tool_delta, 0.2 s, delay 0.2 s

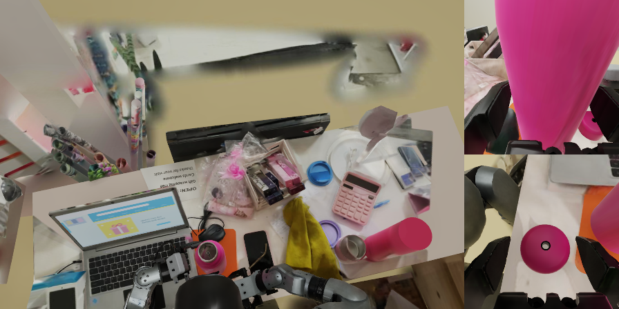R -6 1105 34, -73 64 -23, -30 0 95, 72. L -63 985 116, 95 11 30, 30 -1 -95, 74. Camera 1123, -1 92 39, 100 1 0

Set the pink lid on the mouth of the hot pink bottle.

R498500500500499500501 L500500500500500500460
